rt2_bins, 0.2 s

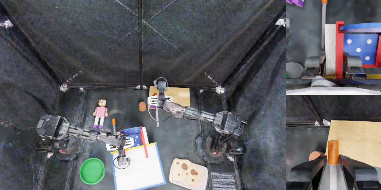R 263 -96 185, 57 19 -80, 10 -98 -17, 20. L -12 114 126, 15 6 -99, 23 -97 -2, 28. Camera -231 -23 1260, 43 1 -90, 2 -100 0

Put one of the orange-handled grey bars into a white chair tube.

0 140 162 123 116 137 135 255 127 128 128 128 128 128 255
